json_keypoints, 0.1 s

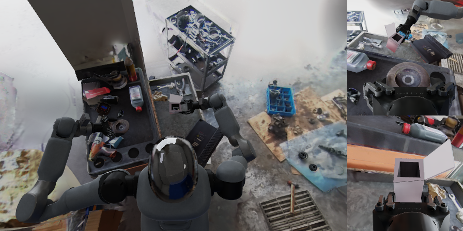R 569 -52 -39, 18 82 -55, 95 1 31, 54. L 357 287 147, 29 -72 -63, -90 -42 8, 98. Camera -127 -1 1198, 46 -1 -89, -3 -100 -1
{"right": {"points": [548.2, -149.9, 26.9, 534.1, -52.1, -50.6, 604.5, -51.6, -27.3]}, "left": {"points": [322.3, 373.7, 222.3, 303.4, 262.0, 151.3, 409.7, 311.9, 142.2]}}

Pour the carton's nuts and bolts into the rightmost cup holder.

{"right": {"points": [541.7, -139.7, 72.9, 534.2, -45.4, -6.7, 587.0, -38.0, 19.2]}, "left": {"points": [322.3, 373.6, 222.4, 309.7, 265.0, 150.7, 403.4, 309.0, 142.7]}}
